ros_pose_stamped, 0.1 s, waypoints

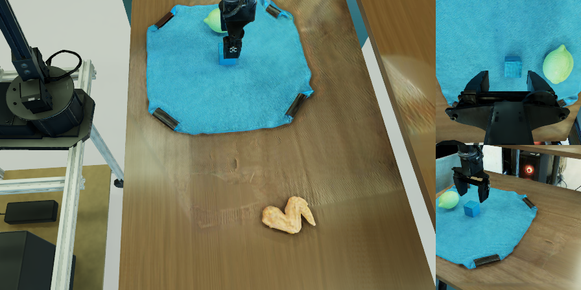R 307 82 64, 0 1 -100, -5 100 1, 55. Camera 285 -350 530, 0 45 -89, 100 -1 -1
pose: {position: {x: 0.3068, y: 0.0822, z: 0.0637}, orientation: {x: -0.024, y: 1.000, z: 0.007, w: 0.001}}
gripper: {position: 0.0549}

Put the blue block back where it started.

pose: {position: {x: 0.3042, y: 0.0867, z: 0.0602}, orientation: {x: -0.024, y: 1.000, z: 0.003, w: 0.002}}
gripper: {position: 0.0560}
